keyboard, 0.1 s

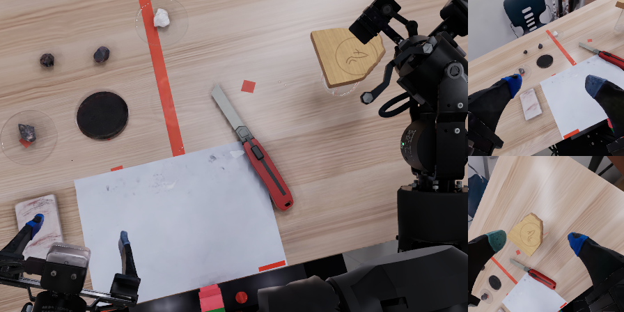R 229 728 339, 9 84 53, 74 30 -60, 94. L -188 721 97, 7 41 91, 96 22 -17, 94. Camera 912, 0 97 25, 100 0 0

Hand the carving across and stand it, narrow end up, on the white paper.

R> a4 f3 w5 k2 e3 j3
